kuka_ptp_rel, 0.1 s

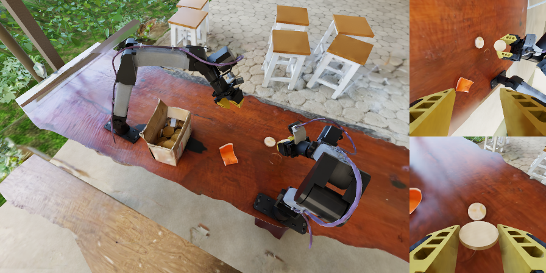R joints -7 70 30 -19 -45 -50, 265 -314 88, 44 65 -61, 83 -56 0, 50. L joints -55 116 109 -45 22 -53, 249 -65 200, 2 -67 -74, -17 -73 66, 60. Camera -294 -230 781, 49 27 -83, 49 -87 0

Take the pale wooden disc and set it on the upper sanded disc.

R: PTP_REL {A1 0.00, A2 0.03, A3 -0.04, A4 0.05, A5 -0.04, A6 0.02}
R: GRIP(45.9)
L: PTP_REL {A1 0.05, A2 0.01, A3 0.02, A4 -0.02, A5 0.03, A6 0.04}
L: GRIP(59.9)
